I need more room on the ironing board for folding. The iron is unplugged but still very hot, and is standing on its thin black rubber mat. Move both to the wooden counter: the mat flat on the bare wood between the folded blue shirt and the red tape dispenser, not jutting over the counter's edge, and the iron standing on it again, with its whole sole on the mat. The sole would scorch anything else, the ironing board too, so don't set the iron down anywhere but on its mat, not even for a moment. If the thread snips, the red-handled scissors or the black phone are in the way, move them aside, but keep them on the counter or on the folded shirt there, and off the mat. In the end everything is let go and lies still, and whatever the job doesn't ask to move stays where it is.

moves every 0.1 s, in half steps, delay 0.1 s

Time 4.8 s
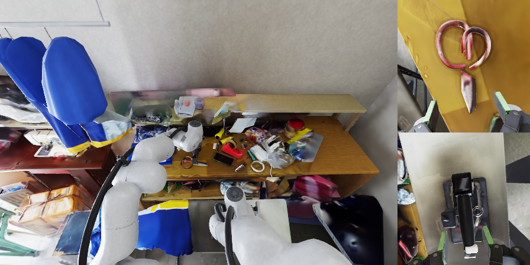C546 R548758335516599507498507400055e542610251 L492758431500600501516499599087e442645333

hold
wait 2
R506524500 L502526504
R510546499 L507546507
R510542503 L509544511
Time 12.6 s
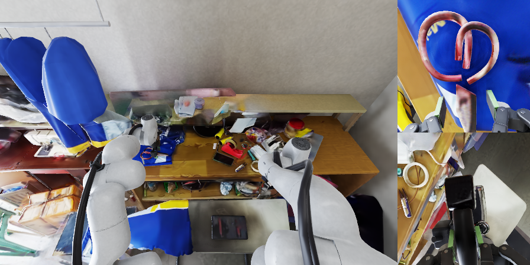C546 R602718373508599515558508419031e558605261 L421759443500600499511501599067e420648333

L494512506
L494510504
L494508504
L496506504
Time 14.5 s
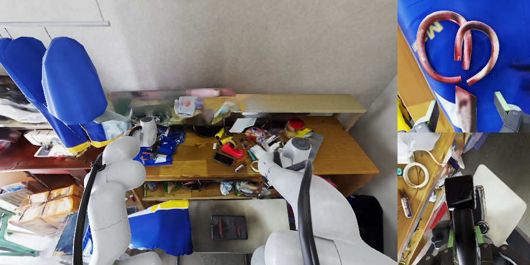C546 R602718373508599515558508419031e558605261 L420762444500600500511500599087e419649334

hold
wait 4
L506470494
L513442487
L511448487
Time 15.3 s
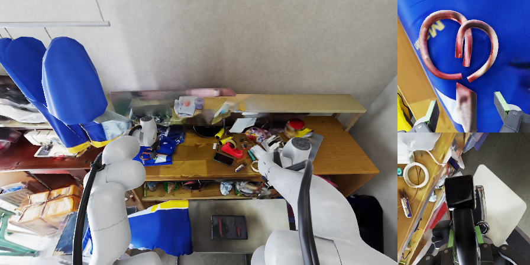C546 R602718373508599515558508419031e558605261 L421755443500600500511500599087e420647332

L522480474
L537506465
L550498454500502500500
L548492450
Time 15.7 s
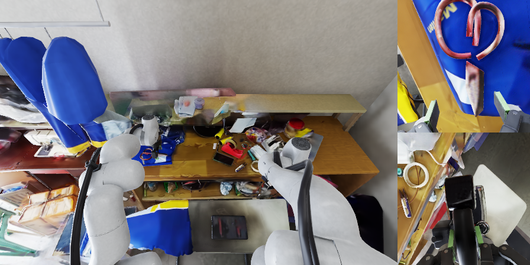C546 R602718373508599515558508419031e558605261 L428752436500600499511501599087e422639328

L546502452
L546506452500500500500
L548500452
L548498452498502500500
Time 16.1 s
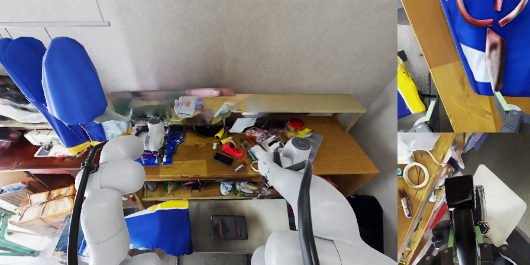C546 R602718373508599515558508419031e558605261 L438753426500600498512502599087e425632322

L546500452
L546502454
L548502454500500500500
L548504452
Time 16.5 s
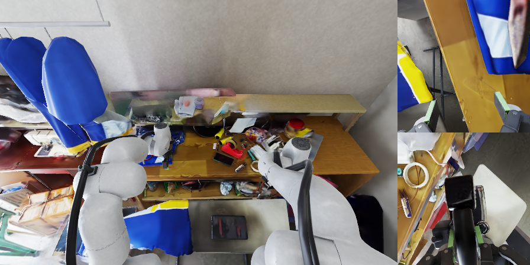C546 R602718373508599515558508419031e558605261 L450753414500600496513504599087e430626317

L548506454498502500500
L546508454
L549508456
L547510456
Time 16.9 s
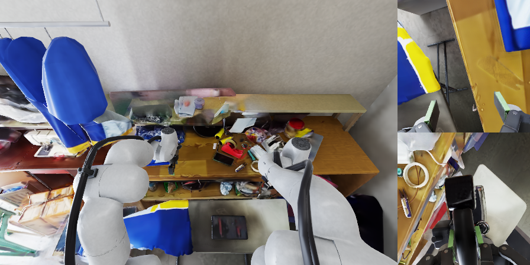C546 R602718373508599515558508419031e558605261 L459754405500600495513505599087e433623314

L546510454498500500500
L547512456
L549512456
L549514456500502500500
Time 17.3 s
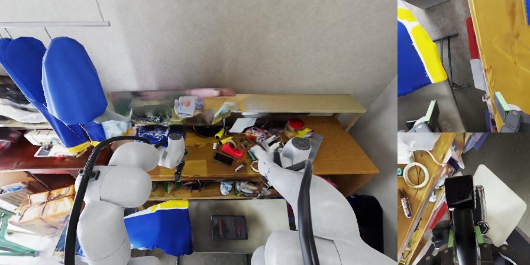C546 R602718373508599515558508419031e559605261 L469757395499600494513507599087e436620311

R519500507 L546514454
R535500513 L547514458
R548502522 L547514456500500500500
R548504524 L549512456498502500500
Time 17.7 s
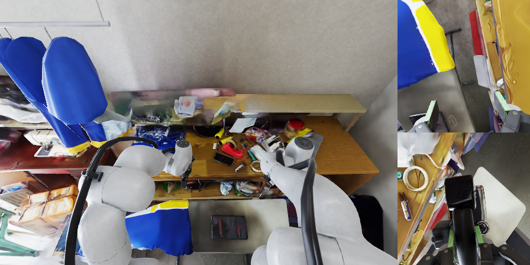C546 R608717375508599515558508419031e561605263 L479760385499600493514507599087e440619309

R542502521 L549512456
R542500519 L549514456
R544500519 L547514456500500500500
R542502521 L549514456
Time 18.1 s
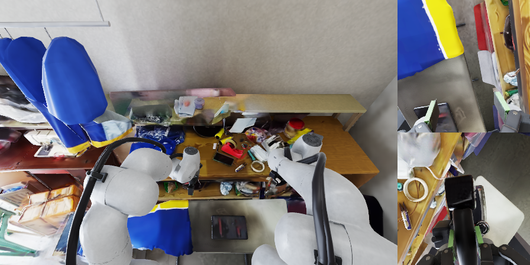C546 R617717379508599515558508419031e566605268 L489763375499600491515509598087e443619307

R525502512 L549512458498502500500
R506500506 L549514456
R496500498 L549514458
L549516456498500500500
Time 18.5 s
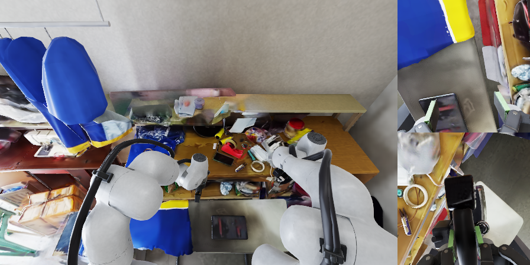C546 R620718380508599515558508419031e569605271 L499766366498599490516510598087e447619307

L551518456
L549516458
L549516458500502500500
L549516456
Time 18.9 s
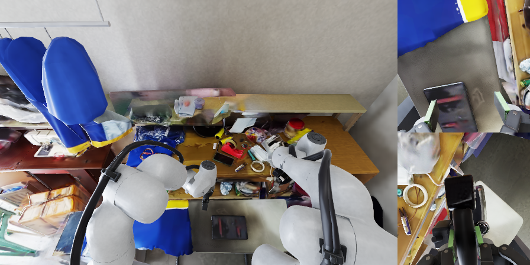C546 R620718380508599515558508419031e569605271 L509769355498599489517512598087e452620306

L551516458498500500500
L551518458
L551516460498502500500
L551516458
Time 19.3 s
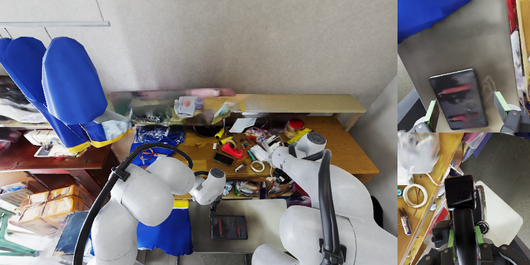C546 R620718380508599515558508419031e569605271 L519772346497599487517513598087e457621307

L551516458
L551518458498500498500
L551518458
L551516458498502500500
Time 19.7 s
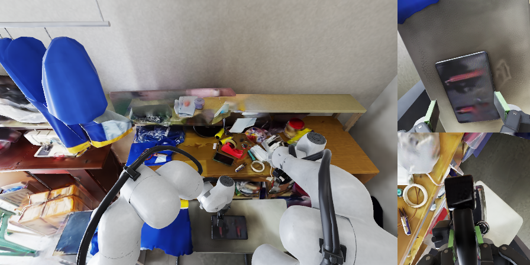C546 R620718380508599515558508419031e569605271 L529775336498599485517515597087e462623307

L553516456
L551516458
L549518460498500500500
L551518460
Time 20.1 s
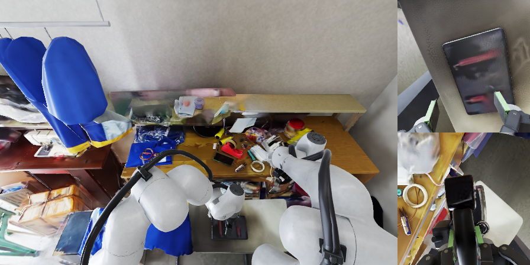C546 R620718380508599515558508419031e569605271 L539778326497599485518516597087e469627306

L551518458
L551520458498502500500
L549526462
L549532466
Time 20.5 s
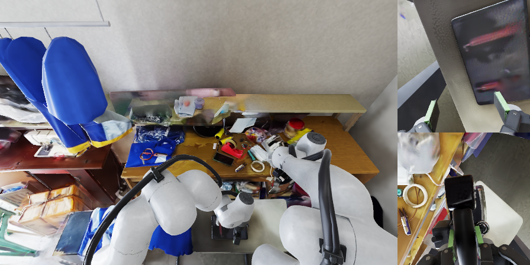C546 R620718380508599515558508419031e569605271 L549782316497598483519517597087e476631306

L544534468
L538530475
L529526484e535520485
L518514495e525510482
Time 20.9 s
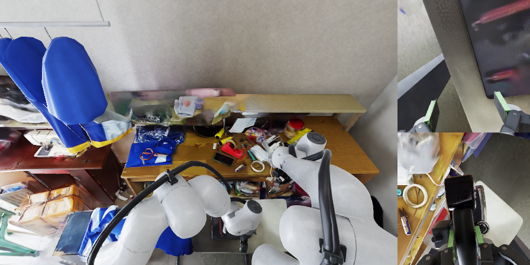C546 R620718380508599515558508419031e569605271 L556788310496598483519517597087e482636305

L515512493
L515512493
L515516493
L515514493
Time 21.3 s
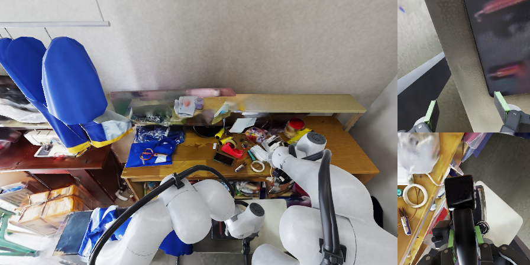C546 R620718380508599515558508419031e569605271 L559790308496598483519518597087e486638303

L514510495e519506484
L512510497e519506482
L513512493
L513510493
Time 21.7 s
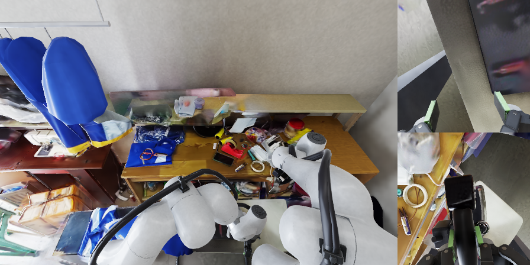C546 R620718380508599515558508419031e569605271 L561792306496598483519517597087e489639301

L508508499
L506504502
L504502502
L502502502
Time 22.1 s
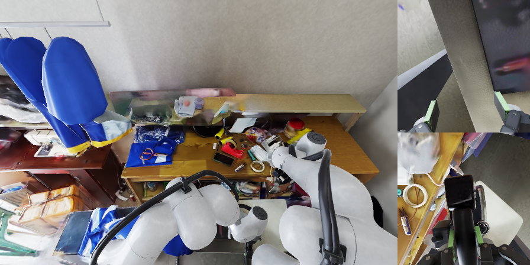C546 R620718380508599515558508419031e569605271 L561792306496599483519517597087e490640301

hold
hold
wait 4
L502510502500500500463
L502520502500500500463
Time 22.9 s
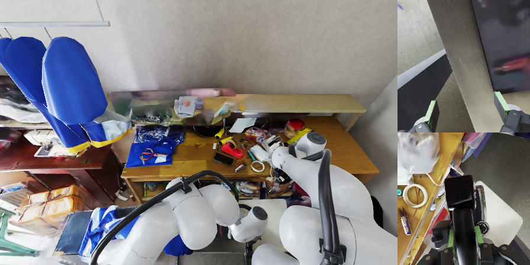C546 R620718380508599515558508419031e569605271 L562794306496599483519517597079e490641302

L502526502500500500466
L502520502500500500476
L502512502500500500486
L502508502e511502487
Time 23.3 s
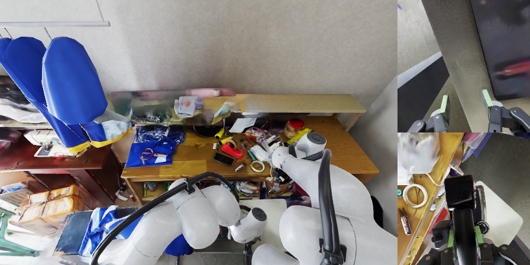C546 R620718380508599515558508419031e569605271 L562797307496599483519517597049e492643302

L500508500e511502485
L502508498
L500506498
L498508504
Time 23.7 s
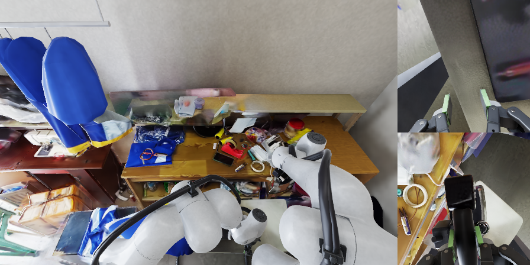C546 R620718380508599515558508419031e569605271 L562799306496599483519517597049e494644300

L500508500
L502504500
hold
hold
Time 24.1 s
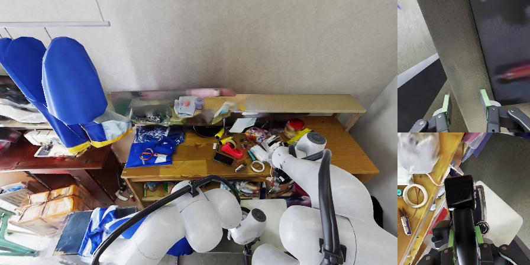C546 R620718380508599515558508419031e569605271 L562800307496599483519517597049e494645301

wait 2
L500504500
L500506500
L500508500
L500510500
L500510500
L500510500
L500510500
L500510500
L500510500
L500510500
L500510500
L500510500
L500510500
L500510500
L500510500
L500510500
L500510500
L500506500
L500502500
L500502502
L500502506
L501502514
L502502522500498500500
L504502526500494500500
L509502531500490500500
